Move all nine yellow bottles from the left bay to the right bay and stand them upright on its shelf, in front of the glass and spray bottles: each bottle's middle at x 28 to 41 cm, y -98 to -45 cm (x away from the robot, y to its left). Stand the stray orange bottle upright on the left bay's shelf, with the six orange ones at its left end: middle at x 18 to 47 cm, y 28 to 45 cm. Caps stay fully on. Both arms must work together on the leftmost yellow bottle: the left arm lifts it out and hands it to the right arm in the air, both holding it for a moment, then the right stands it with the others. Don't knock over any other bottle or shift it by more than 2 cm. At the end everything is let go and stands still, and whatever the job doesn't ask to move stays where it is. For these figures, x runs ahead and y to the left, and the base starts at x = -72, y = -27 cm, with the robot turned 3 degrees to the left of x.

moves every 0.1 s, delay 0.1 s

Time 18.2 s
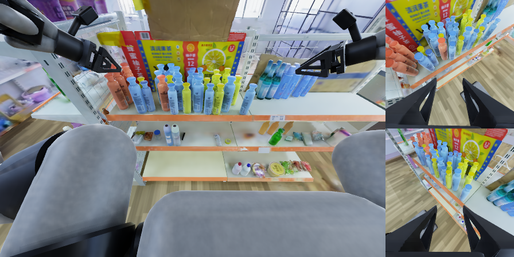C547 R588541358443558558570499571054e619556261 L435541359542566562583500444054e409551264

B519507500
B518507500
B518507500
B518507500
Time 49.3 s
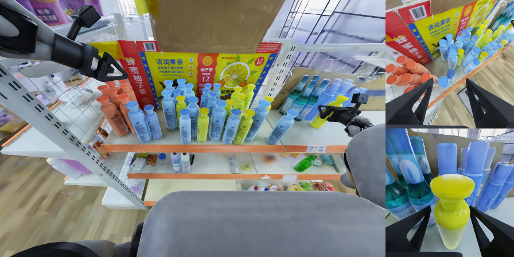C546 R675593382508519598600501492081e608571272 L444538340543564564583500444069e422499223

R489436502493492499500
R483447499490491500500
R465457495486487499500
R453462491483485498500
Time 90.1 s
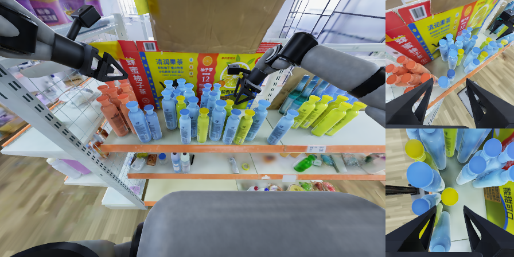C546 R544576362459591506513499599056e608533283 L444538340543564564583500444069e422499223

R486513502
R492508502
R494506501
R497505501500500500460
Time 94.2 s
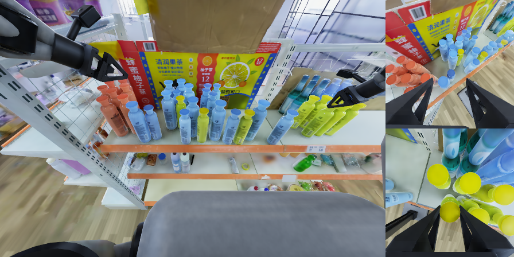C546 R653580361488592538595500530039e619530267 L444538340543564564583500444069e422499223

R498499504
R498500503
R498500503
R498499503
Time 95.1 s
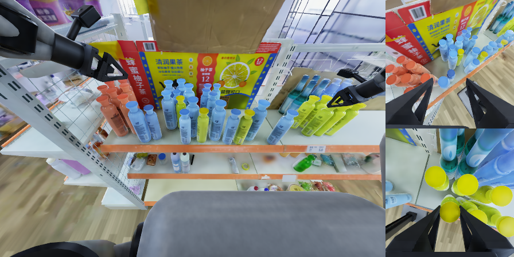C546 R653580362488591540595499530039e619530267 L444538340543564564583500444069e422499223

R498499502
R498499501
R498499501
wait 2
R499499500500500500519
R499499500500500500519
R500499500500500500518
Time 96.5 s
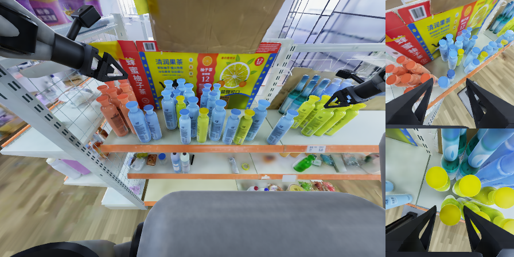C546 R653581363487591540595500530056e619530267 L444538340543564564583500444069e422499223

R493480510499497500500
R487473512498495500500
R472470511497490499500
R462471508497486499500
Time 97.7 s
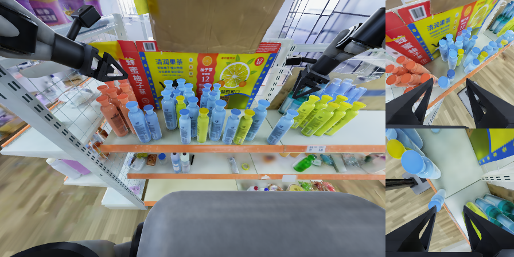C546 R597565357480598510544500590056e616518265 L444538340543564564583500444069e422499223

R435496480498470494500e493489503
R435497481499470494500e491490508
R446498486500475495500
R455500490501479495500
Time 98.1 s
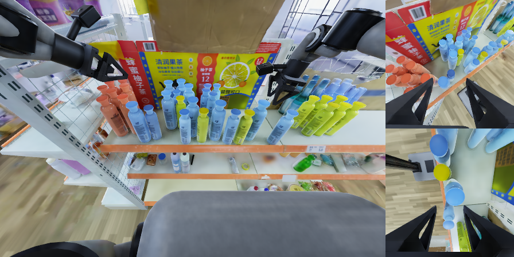C546 R569565348487599500500500600056e614515266 L444538340543564564583500444069e422499223

R471508493500487497500
R481513495500493498500
R491511498500497499500e495494502
R495508499e495491500
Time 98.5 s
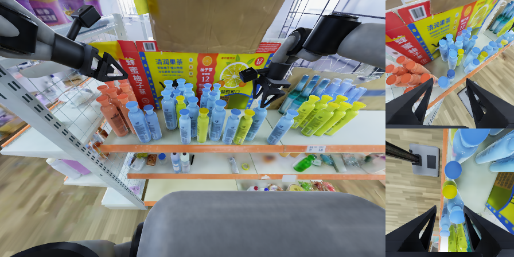C546 R561568345490600498488500599056e613516269 L444538340543564564583500444069e422499223

R499498502
R500492505
R499497502
R499498501
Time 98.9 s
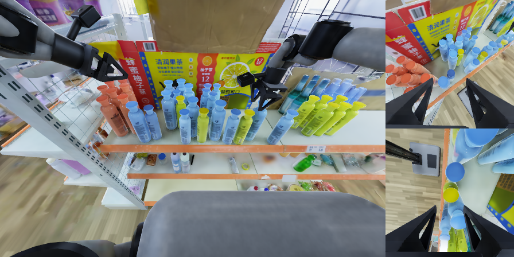C546 R561570345491600498487501599056e612514269 L444538340543564564583500444069e422499223

R499498501
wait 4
R499504501
R497509500
R494519499
R492528498
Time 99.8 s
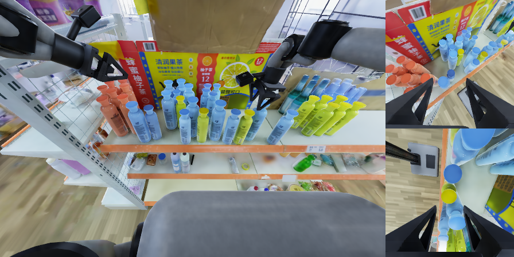C546 R559570346490600500487499599056e611515270 L444538340543564564583500444069e422499223

R493529497
R493522498e497502505
R497512499e497498503
R498505500
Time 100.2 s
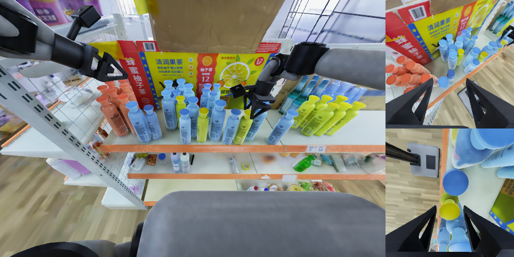C546 R557581345490600498487501599056e611518272 L444538340543564564583500444069e422499223

R500500502501500500460
R500501501500500500460
R501500500500500499460
R501500500500500499463
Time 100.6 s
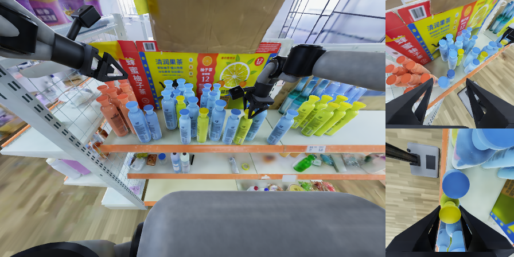C546 R556582345490600499486500599038e610517272 L444538340543564564583500444069e422499223

R500500499500500500463
R500500499500500500463
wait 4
R501495498
R502489497
R506484490500501500490
R510479484
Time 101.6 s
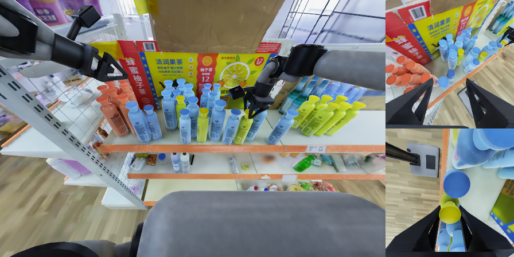C546 R557580344490600499487500599038e611516269 L444538340543564564583500444069e422499223

R523479474500504499490
R534481468500505498490
R553486470501508497490
R566490475501510496490
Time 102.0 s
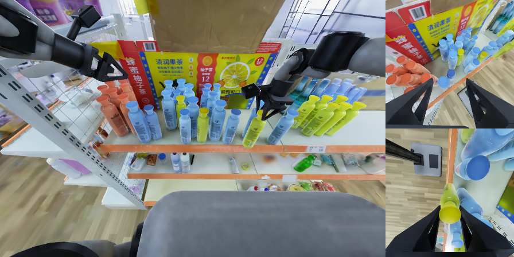C546 R566574334491600498491501600038e614510258 L444538340543564564583500444069e422499223

R577495484501512495490
R580496491500513495490
R575499504500514496490
R568501511500514498490
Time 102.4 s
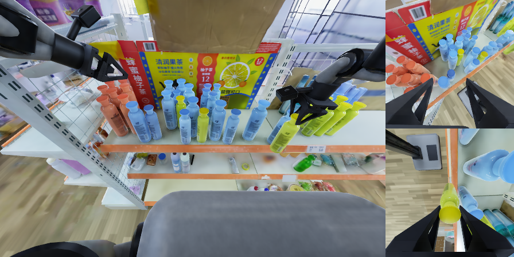C546 R594573329496600500507501600038e615504244 L444538340543564564583500444069e422499223

R555501526501512500490
R544503536500510501490
R531504554500509503490
R524506565500509505490
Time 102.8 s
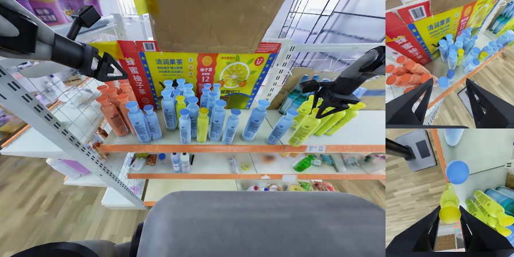C546 R617574341497600501526499597038e616508251 L444538340543564564583500444069e422499223

R517507569501507505490
R511509565500505504490
R503510551500503504490
R497509538500502503490
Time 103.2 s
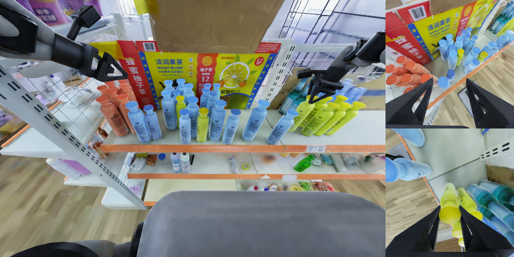C546 R627576366494600504537499593038e612521273 L444538340543564564583500444069e422499223

R495510522e479504528
R498508514e483499519
R497503509
R498500507
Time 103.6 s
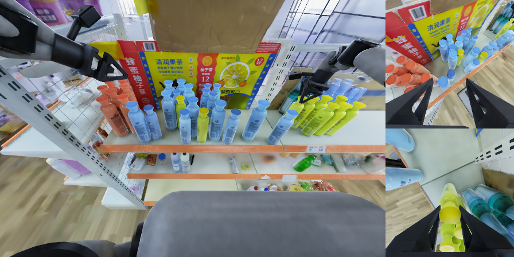C546 R627582374491600502539502592038e605526285 L444538340543564564583500444069e422499223

R500500504
R500500502
Re495494503
Re495494503
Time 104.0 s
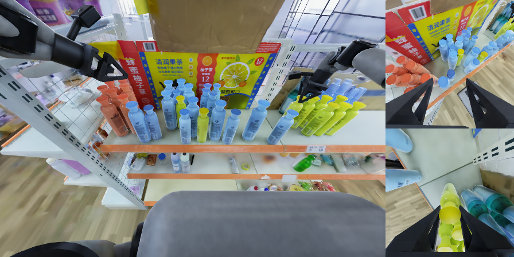C546 R627582375491600503538500592038e604526285 L444538340543564564583500444069e422499223

R500498501
R499497502
hold
R498499501
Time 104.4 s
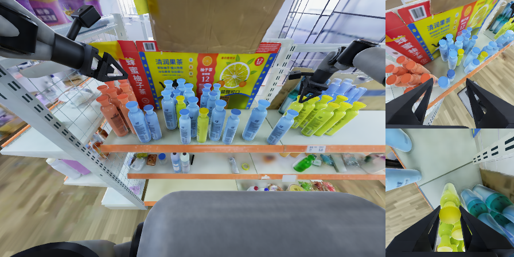C546 R627582375492600503538500592038e603524286 L444538340543564564583500444069e422499223

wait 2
R500499501500500500520
R500499501500500500520
R499499500500500501518
hold
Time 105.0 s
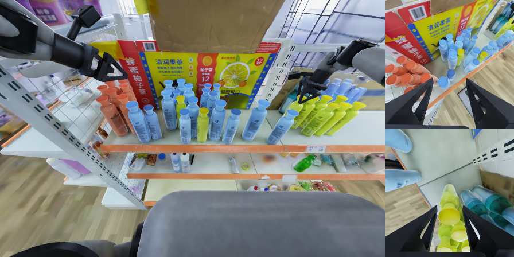C546 R626582375491600504538500593054e603525286 L444538340543564564583500444069e422499223

R502499499
hold
hold
R495498500
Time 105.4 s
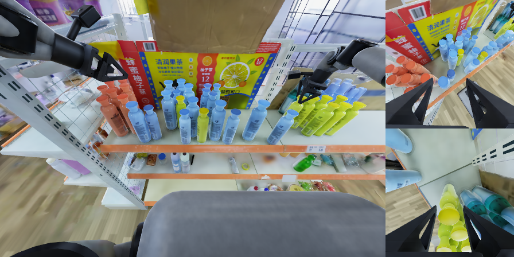C546 R626582376491600504538500593056e603524286 L444538340543564564583500444069e422499223

R490496501
R476492503
R466488505
R452482506
R443479506501499500500e492481499
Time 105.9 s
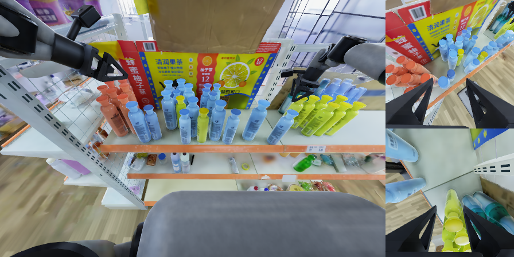C546 R616580376491600503538501592056e603522285 L444538340543564564583500444069e422499223

R434478502502497501500e491479498
R430476500503497502500
R428478493502495502500
R431482487501495502500
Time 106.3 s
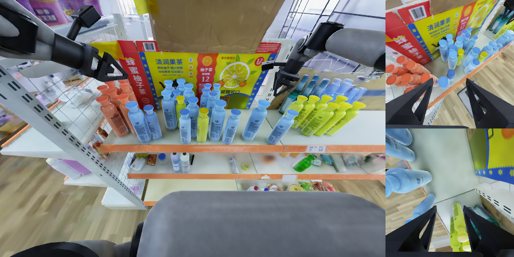C546 R590572375489599504535500594056e600516284 L444538340543564564583500444069e422499223

R431486482501495502500
R431486480501495502500
R431487477501494502500
R431489474501494501500
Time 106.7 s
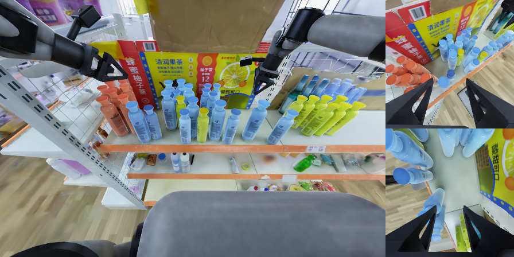C546 R563567368485599504528500596056e598511283 L444538340543564564583500444069e422499223

R432492471500494500500
R432494470500494500500
R435496470500494500500
R437499470500494499500
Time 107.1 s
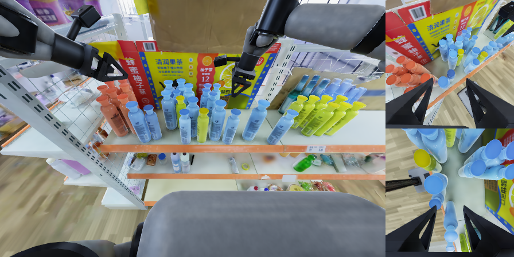C546 R534563355484599503520500598056e592509287 L444538340543564564583500444069e422499223

R448504476500495499500
R456508481500495499500
R473512489e484502510
R483513493e488501507
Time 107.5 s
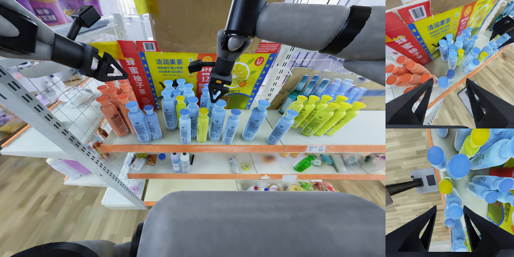C546 R518565348485599503514499599056e586510292 L444538340543564564583500444069e422499223

R492511496
R496506500
R499504500
R500503500
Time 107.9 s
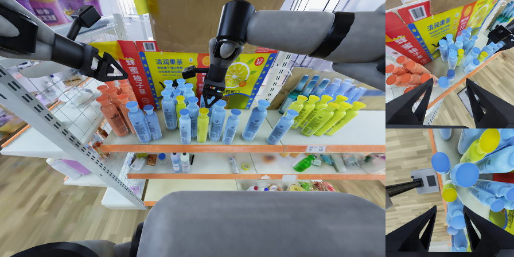C546 R514568346485599503513499599056e583511293 L444538340543564564583500444069e422499223

hold
hold
hold
hold
hold
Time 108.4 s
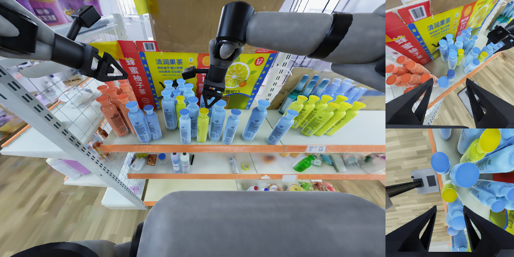C546 R514569346485599503513499599056e583511294 L444538340543564564583500444069e422499223

hold
hold
R499504500
R497509500
R493520500
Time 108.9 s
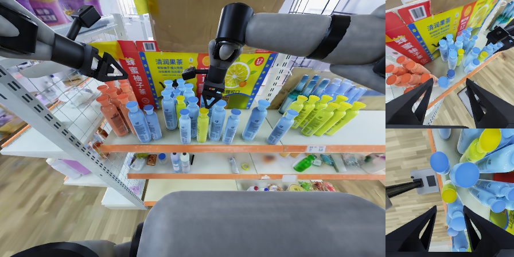C546 R514570347485599503514499599056e583512294 L444538340543564564583500444069e422499223

R491526501
R491525500e492511507
R494520500e492505505
R495511500
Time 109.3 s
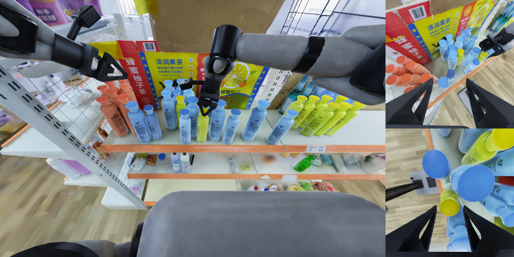C546 R512581346486599502515501599056e581517297 L444538340543564564583500444069e422499223

R495504501
R497502500500499500460
R498500501500499500460
R499499501500499500460
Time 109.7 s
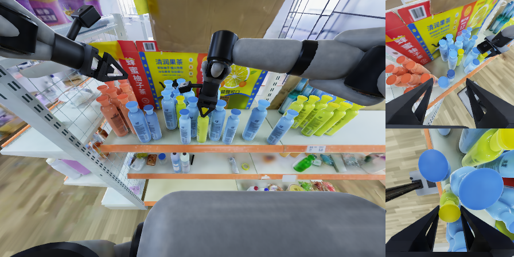C546 R510581347486599503514499599041e580518297 L444538340543564564583500444069e422499223

R499499500500499500463
R499499500500499500463
R499500499500499500463
hold
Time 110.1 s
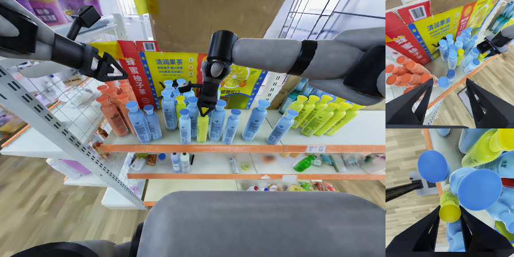C546 R510581347486599503514499599038e580518297 L444538340543564564583500444069e422499223

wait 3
R501494498
R501489497
R506484489500499500490
R510478483500499501490
R524477474501499501490
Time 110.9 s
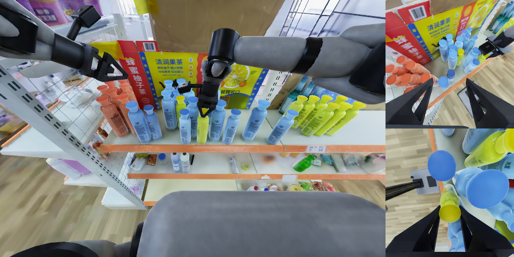C546 R511579343486599501511500599038e582516295 L444538340543564564583500444069e422499223

R536480469501499501490e538476466
R555485469e545473452
R567486478502503500490
R578489487503505499490
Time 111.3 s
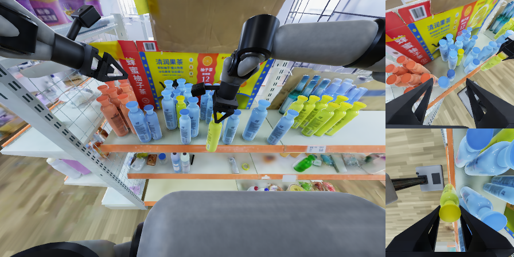C546 R525574330484599499508503600038e596509282 L444538340543564564583500444069e422499223

R580492490502506498490
R583493493501507497490
R582493495501507497490
R582493498502507497490
